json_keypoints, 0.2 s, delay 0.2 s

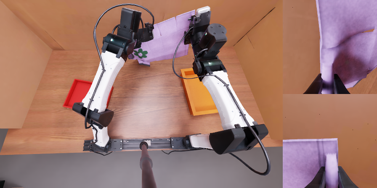R 523 -208 437, 100 1 -2, 1 -95 30, 11. L 526 60 378, 84 -8 -54, -54 -22 -81, 11. Camera 63 32 796, 33 -1 -94, -2 -100 0
{"right": {"points": [402.8, -208.4, 439.4, 522.6, -192.6, 432.3, 523.0, -222.5, 441.7]}, "left": {"points": [424.7, 69.3, 442.6, 517.2, 56.4, 365.6, 534.1, 63.2, 391.2]}}

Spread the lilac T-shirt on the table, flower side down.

{"right": {"points": [358.4, -218.9, 386.6, 478.4, -208.9, 382.2, 478.5, -228.5, 386.2]}, "left": {"points": [390.8, 58.6, 442.9, 475.3, 45.8, 358.1, 488.4, 48.8, 373.0]}}
